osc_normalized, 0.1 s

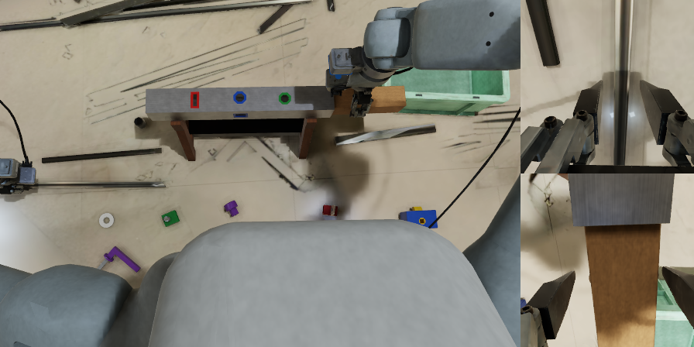R 425 -194 264, -1 2 -100, 100 2 -1, 75. L 273 675 51, 0 0 -100, -100 0 0, 31. Camera 101 26 1196, 16 0 -99, -2 -100 0

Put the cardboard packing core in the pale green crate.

[0.000, -0.002, -0.015, 0.000, 0.000, 0.000, -0.46, -0.002, -0.002, 0.008, 0.000, 0.000, 0.000, 0.37]
